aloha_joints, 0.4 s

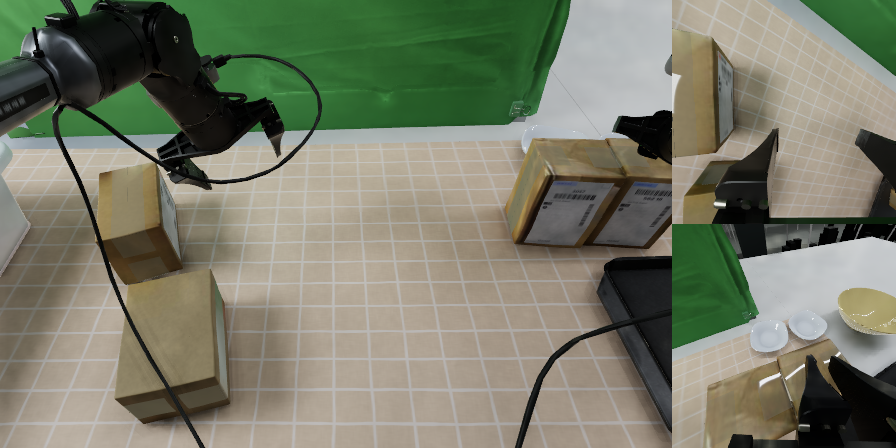R joints -11 96 -62 -65 15 77, 460 -418 178, 75 -36 -56, -45 -90 -2, 22. L joints -17 113 -99 -4 60 -39, 454 141 154, 34 -15 -93, 33 -91 26, 99. Camera 14 1 519, 67 2 -75, 0 -100 -2
[-0.289, 1.970, -1.730, -0.064, 1.039, -0.673, 0.99, -0.191, 1.671, -1.083, -1.137, 0.264, 1.344, 0.22]

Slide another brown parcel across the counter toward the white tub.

[-0.046, 1.858, -1.542, 0.053, 1.088, -0.401, 0.99, -0.191, 1.671, -1.083, -1.137, 0.264, 1.344, 0.22]
